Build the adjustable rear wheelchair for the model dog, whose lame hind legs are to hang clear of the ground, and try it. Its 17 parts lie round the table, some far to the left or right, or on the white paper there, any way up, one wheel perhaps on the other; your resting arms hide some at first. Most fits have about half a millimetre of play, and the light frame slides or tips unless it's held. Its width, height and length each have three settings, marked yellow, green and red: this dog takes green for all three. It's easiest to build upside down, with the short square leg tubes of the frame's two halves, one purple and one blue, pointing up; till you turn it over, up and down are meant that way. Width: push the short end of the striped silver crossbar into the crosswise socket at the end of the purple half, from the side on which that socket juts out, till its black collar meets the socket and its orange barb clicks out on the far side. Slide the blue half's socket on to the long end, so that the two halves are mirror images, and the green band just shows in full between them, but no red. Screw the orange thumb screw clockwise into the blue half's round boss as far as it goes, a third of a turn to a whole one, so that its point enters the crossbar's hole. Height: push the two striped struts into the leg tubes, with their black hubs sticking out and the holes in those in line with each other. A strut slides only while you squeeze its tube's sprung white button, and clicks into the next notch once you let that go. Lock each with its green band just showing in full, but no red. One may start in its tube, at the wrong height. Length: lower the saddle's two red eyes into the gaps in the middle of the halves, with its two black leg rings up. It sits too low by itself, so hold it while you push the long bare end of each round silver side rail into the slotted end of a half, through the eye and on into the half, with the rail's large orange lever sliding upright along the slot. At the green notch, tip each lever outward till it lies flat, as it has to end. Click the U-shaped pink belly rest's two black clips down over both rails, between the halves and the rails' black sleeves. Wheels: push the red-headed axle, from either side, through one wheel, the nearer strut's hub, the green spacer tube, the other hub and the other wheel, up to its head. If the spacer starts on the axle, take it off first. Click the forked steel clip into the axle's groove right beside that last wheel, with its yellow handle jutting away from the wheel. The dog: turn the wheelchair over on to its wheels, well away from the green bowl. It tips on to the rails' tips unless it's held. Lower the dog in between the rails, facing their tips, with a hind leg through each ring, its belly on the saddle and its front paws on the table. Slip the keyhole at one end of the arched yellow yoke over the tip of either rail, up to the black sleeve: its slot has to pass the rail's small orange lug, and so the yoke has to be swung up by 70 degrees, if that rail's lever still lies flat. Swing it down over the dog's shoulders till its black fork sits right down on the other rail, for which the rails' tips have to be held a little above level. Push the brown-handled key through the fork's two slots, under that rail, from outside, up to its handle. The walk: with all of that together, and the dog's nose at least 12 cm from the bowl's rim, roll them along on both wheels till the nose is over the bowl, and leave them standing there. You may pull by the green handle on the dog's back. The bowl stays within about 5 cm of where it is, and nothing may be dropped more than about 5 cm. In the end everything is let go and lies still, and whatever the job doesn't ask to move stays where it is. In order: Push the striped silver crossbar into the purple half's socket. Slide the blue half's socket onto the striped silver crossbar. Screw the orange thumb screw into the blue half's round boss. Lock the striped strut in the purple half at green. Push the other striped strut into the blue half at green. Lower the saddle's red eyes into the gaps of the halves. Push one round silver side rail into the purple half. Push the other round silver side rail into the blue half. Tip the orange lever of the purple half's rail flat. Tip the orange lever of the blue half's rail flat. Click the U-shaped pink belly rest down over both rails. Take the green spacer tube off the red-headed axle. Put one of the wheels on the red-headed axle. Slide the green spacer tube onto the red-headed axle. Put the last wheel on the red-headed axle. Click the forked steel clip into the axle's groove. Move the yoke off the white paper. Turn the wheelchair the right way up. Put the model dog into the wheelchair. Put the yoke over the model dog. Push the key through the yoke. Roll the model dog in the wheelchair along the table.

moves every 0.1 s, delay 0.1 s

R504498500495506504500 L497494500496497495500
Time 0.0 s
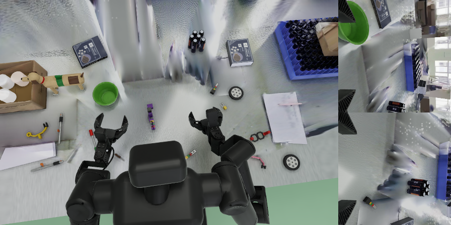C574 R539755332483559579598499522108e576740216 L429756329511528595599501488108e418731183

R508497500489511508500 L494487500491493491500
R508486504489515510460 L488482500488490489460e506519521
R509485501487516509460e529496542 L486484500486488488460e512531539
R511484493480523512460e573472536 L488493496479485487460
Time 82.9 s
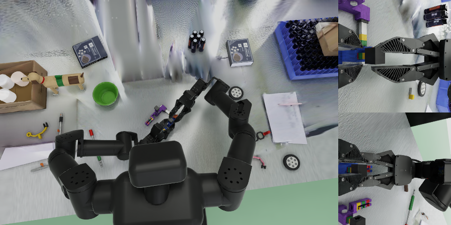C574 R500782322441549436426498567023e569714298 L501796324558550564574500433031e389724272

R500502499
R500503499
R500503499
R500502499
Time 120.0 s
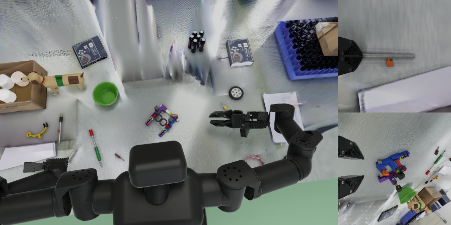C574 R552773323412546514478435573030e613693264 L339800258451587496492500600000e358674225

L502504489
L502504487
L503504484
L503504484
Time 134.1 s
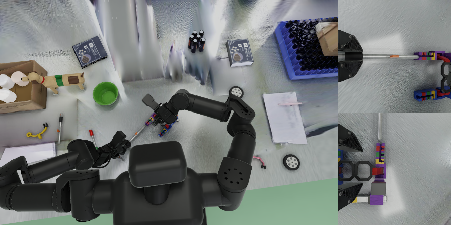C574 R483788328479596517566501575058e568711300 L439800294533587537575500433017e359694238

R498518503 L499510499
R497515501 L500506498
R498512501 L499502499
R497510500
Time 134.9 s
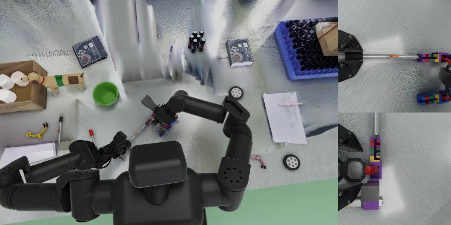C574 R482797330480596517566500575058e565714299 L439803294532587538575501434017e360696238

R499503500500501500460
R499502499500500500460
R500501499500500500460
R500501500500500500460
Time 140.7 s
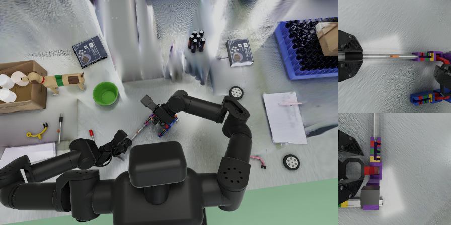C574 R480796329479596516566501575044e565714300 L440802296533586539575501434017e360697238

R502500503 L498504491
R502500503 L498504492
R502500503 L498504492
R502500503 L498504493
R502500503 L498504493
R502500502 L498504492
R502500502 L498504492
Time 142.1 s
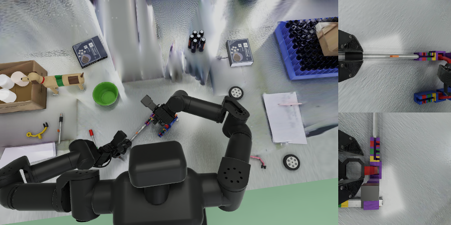C574 R481796330480596517566500575044e565714300 L440802295533586538575500434017e360696238

L499502497
L500502497
L500501498
hold
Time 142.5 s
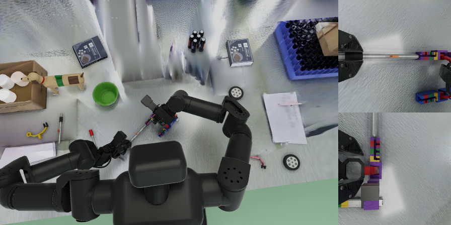C574 R481796330480597517566500575044e565714300 L440803294533587537575500433017e360696238

hold
L499501500
L498501501
L500501503
L502500506
L503499506
L503499506
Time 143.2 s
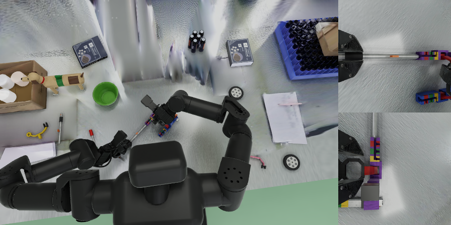C574 R481796330480597517566500575044e565714300 L440803295533587537575500433017e360697239

L504500506
L503499506
L501499504
L499500503
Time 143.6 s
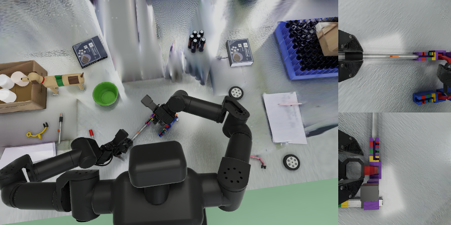C574 R481796330480596517566500575044e565714300 L442803296533587537575500433017e361699239

L499500502
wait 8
L506500507
L512500513
L515499517
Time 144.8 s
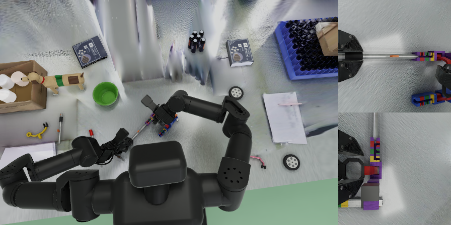C574 R481796330480596517566500575044e565714300 L444803300533587537575500433017e362702242

L514499517
L514500517
L514500517
L511499513
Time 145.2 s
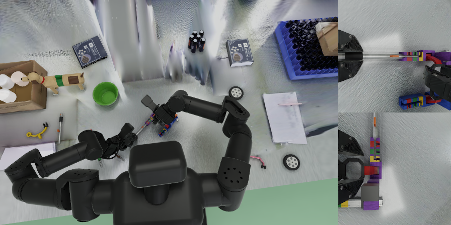C574 R481796330480596517566500575044e565714300 L449803306533587537575500433017e365707246

L508499510
L507500508
L507500509
L506499510
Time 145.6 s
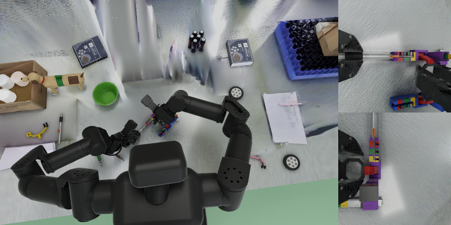C574 R481796330480596517566500575044e565714300 L453803309533587537574500433017e368711249

L506499509
L506499509
L505499508
L504499507
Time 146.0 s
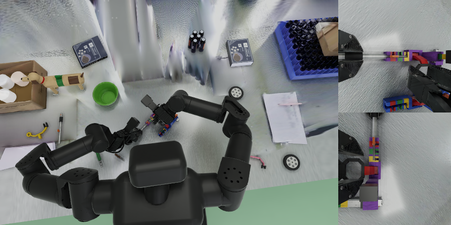C574 R481796330480596517566500575044e565714300 L455803312533587537574500433017e370713251

L504500507
L505500508
L504499508
L502499505
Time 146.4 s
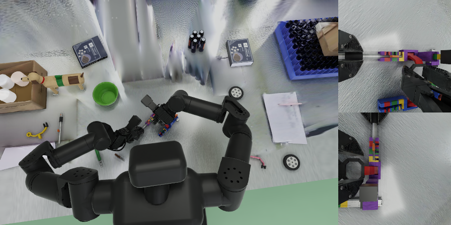C574 R481796330480596517566500575044e565714300 L457803314533587537574500433017e371715253

L500500503
L500500502
L499499502
L499499502
hold
hold
hold
hold
hold
hold
L500500501
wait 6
L500500501
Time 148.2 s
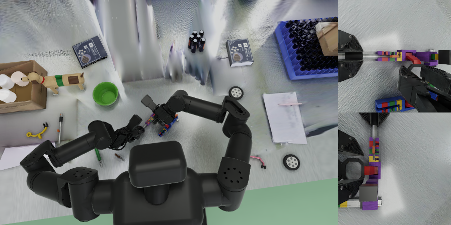C574 R481796330480596517566500575044e565714300 L457803315533587537575500433017e372716254

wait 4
L500500501499500501514
L500500501499500501508
L500500500500500500506
L501501496
L501501495
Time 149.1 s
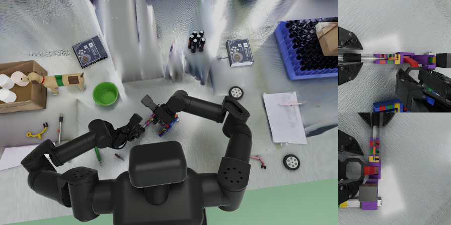C574 R481796330480596517566500575044e565714300 L457803316532587538575501434024e372716254

L501501495
L501502495
L501502495
L498493491
L495485488
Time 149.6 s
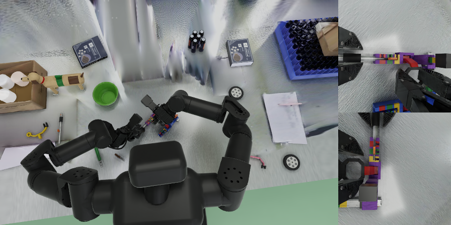C574 R481796330480596517566500575044e565714300 L457802315532587538575501434025e371714254

L493476486
L493470485
L477481494497498500500
L460495502495494501500
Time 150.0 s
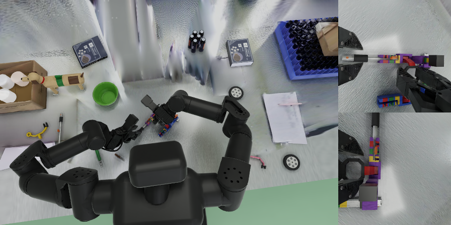C574 R481796330480597517566500575044e565714300 L451792312532587537576500435025e366707251

L449501505493492502509
L449501505492492501509
L444500507491490501506
L440500506490489501500
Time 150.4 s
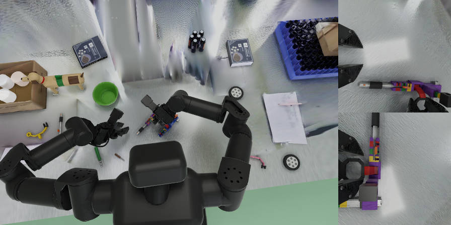C574 R481796330480597517566500575044e565714300 L430792316526591532584495446032e361697247

L438500507491489502500
L438500507491489502500e497491494
L438500507491488501500e499496497
L438501506491487501500
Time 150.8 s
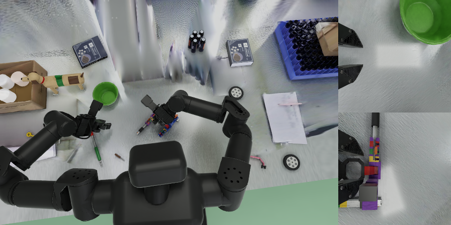C574 R481796330480597517566500575044e565714300 L404791321518595525592493461032e360692245

L439502504491488502500
L441500506491488502500
L442499508492488502500
L442499509492488502500
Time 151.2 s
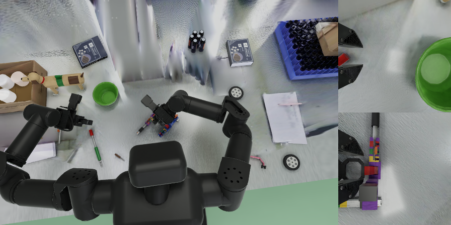C574 R481796330480597517566500575044e565714300 L377791324510598516597493479032e361693249

L443500507492488502500
L445500507493488502500
L449501505493488502500
L454501505494489502500
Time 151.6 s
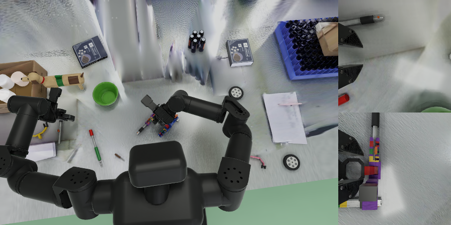C574 R481796330480597517566500575044e565714300 L349791328502600506600498498032e365695260

L457500505495491502500
L458499504495492502500
L478500502497495501500
L497501500
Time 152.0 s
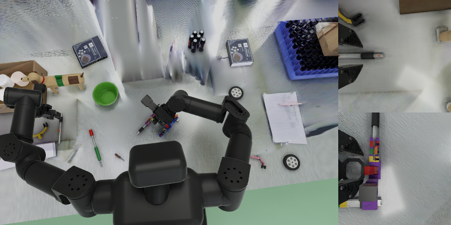C574 R481796330480597517566500575044e565714300 L335791330498600502600502507032e368696268

L504501498
L504502498
L504502498
L504502497
L504502498
L504502498
L504502497
L504501498
L504501498
L504502497
L504502497
L504502497
L504502497
L505513496
L506525496499501498500
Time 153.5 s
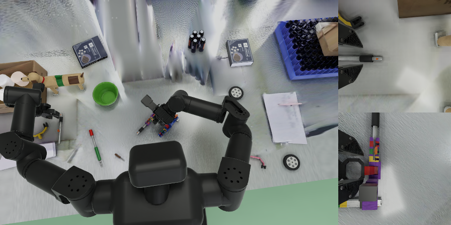C574 R481796330480596517566500575044e565714300 L335791330498600503600502507032e370696270

L508530494
L507529493
L505525494
L504522495
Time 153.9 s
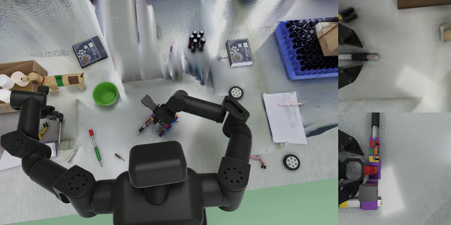C574 R481796330480596517566500575044e565714300 L336802330499600503600501506032e372700271

L504515496
L505510496
L504505496500500498468
L504504495500500498468
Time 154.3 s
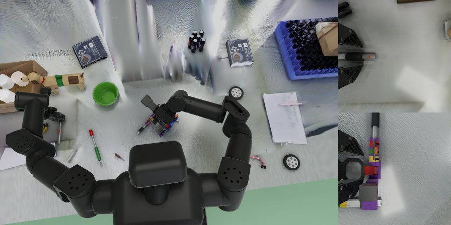C574 R481796330480596517566500575044e565714300 L337805330500600503600500506023e374702273

L503503495499500499478
L504503497499500499485
L504502497499500499485
L504502497499500499485
L504502497
L504502497
L504492497
L503482498
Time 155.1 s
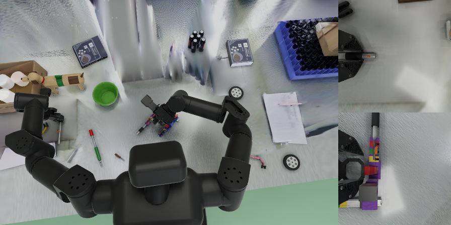C574 R481796330480596517566500575044e565714300 L337805329500600502600500506017e372701271

L499470501
L500465502
L500477502
L500492502
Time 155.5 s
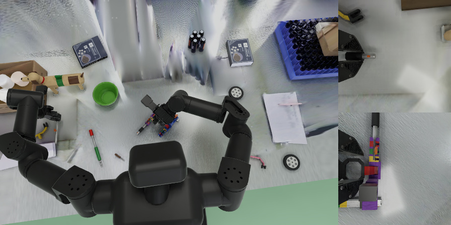C574 R481796330480596517566500575044e565714300 L337793329500600502600500506017e369697268

hold
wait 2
R500500500500500500514 L509498495500509500490
R500500500500500500512 L516496491499518500490
R500500500500500500510 L519496488499522500490
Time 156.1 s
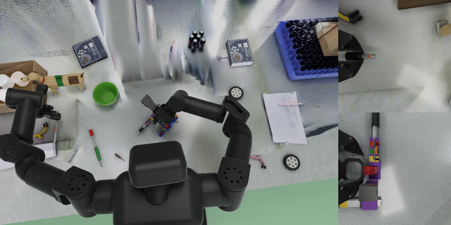C574 R481796330480596517566500575051e565714300 L340792328500600502600500494017e367695264

L520497489499523500490
R502489498 L522497487499524500490
R504479497 L524497487499525500490
R505467498 L529496486500529500490
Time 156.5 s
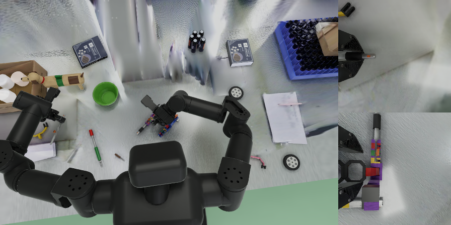C574 R482792328480597517566501575054e567712300 L348790324500600501592500460017e362690255

R506461498 L534497484500532500490
R504456501502503502500 L540498480499536500490
R502453504503506504500 L545499478499538499490
R500452504502507505500 L550500476499540499490
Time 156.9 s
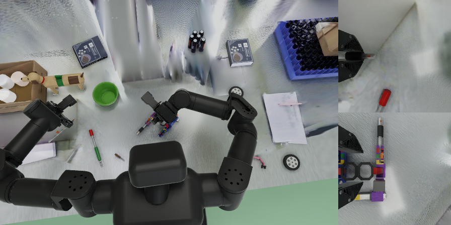C574 R483775327479596519570502572054e571707301 L363788318500600502560501420017e359686245

R500452503502508505500 L551501474499541500490
R501450504502509506500 L554503472499541499490
R501449502501509506500 L555503472499541499490
R501445502500514507471 L556504471498542500490
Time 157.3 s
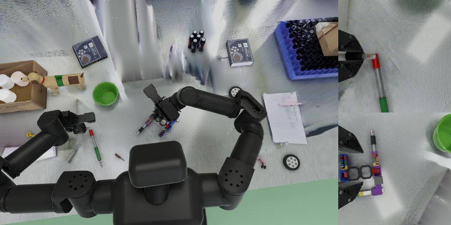C574 R483756328474594522578507562054e577701301 L384788309500600502503502400017e358683239

R500441501499518509471e518473500 L557504471498542500490
R501446500496525510478e518474498 L557505472499542499490
R503452501494531510492 L557505473499542499490
R503477497490534508500 L556506472499542500490
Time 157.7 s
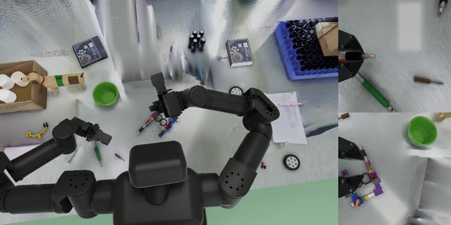C574 R483734328470592527593522528027e582695301 L407789299500600501444501417017e358686240

R503498496487534506500 L556506473499542499490
R502527493484533503500e493505503 L555507473498542499490
R501544494483533500500e487504506 L552507476499541500490
R501554495485527496500 L549507477500540500490e514534524
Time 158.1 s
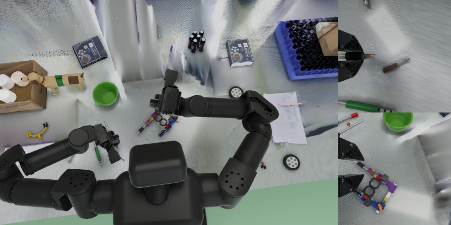C574 R485741327477595520592528472026e580697301 L428792290500600501406500465017e361694248

R500556497487522494500 L546507478500540500490e518537524
R502556496489517493500 L540508481499536499490
R501552497491512493500e480508505 L534508484499532500490
R501549497492509493500e481504506 L527508488500528501490
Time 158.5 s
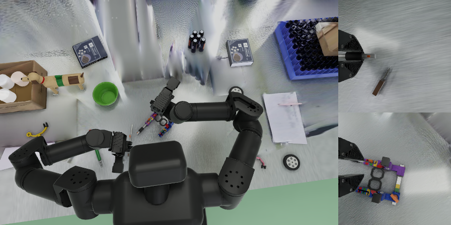C574 R485763326489599509583514446026e571703303 L445795282500600500402500518017e369706259

R502546500493508493500 L524507490500525500490
R501546499493509493500 L519507492500523500490
R501547498493509494500 L518508493500522500490
R500529497496505496500e486499504 L517508492500521500490
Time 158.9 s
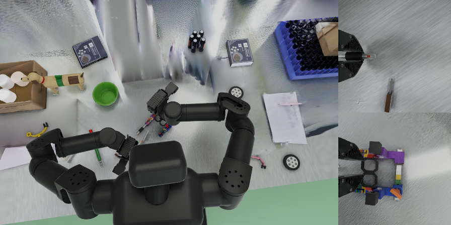C574 R485782327499600501576501435026e564706304 L454798278500600500414500551017e377713268

R500510498e494488507 L517507491500522500490
R500498503 L510504495500513500490
R500498502 L503502499500503500490e505506501
Le501504497
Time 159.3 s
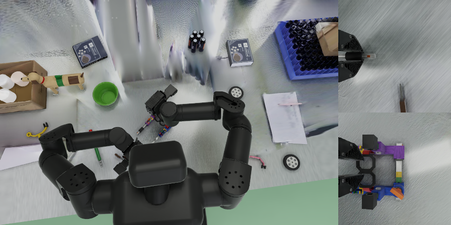C574 R485784326501600500575499433026e561705305 L458800276501600501425500566017e382716273

hold
hold
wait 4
R501510500501499501500 L500507502
R502517499 L500513503
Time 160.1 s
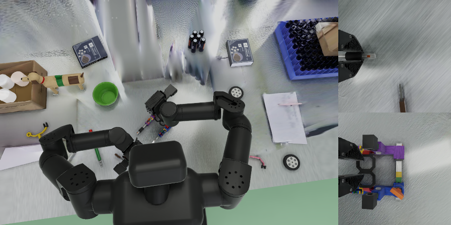C574 R485785327500600501575501434026e562706305 L458801277500600501425500566017e382717272

R505520497500500501500 L501513501499501500490
R504512499 L501508499
R504510500e501498501 L501503499
R502510501e499497502 L502500498
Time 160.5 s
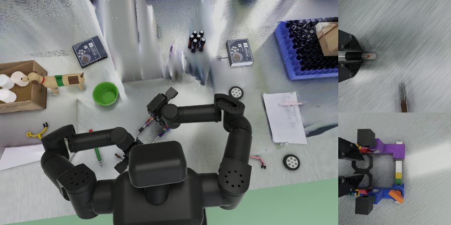C574 R485791326498600501575502434026e562707304 L458804277500600500425500567017e383718272

R503509501 L502500498
R501508500 L502500498
R500508500 L501500498
R500507499 L501500498
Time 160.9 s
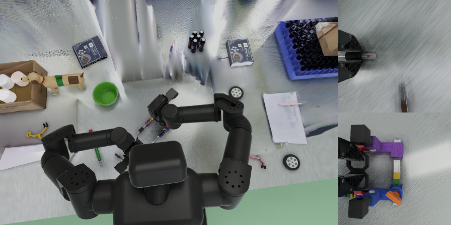C574 R486794326499600501575502434026e562707304 L458804277500600500425500567017e383718272

R501505499 L501500498
R501504499500499500474
R501502500500499500474
R501502500500500500483
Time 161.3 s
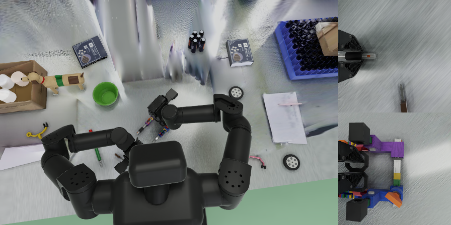C574 R486795326499600501576502435011e562708304 L458804277500600500426500567017e383718272

R501502500500500500490
R501501500500500499490
R501501500500500499490
R502501500
